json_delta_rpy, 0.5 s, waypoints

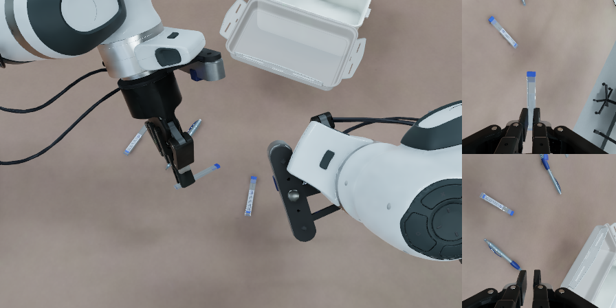R 311 -138 162, 57 13 -81, 75 31 58, 13. L 268 60 155, -57 -28 -77, -62 -46 63, 10. Camera 0 -3 799, 43 -1 -90, 0 -100 1

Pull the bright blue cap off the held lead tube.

{"right": {"position": {"x": -29.6, "y": 66.0, "z": 3.4}, "rotation": {"roll": 7.3, "pitch": -4.7, "yaw": 2.1}}, "left": {"position": {"x": -16.8, "y": -31.3, "z": 16.1}, "rotation": {"roll": -5.3, "pitch": 3.2, "yaw": -10.0}, "grip": 0.09}}
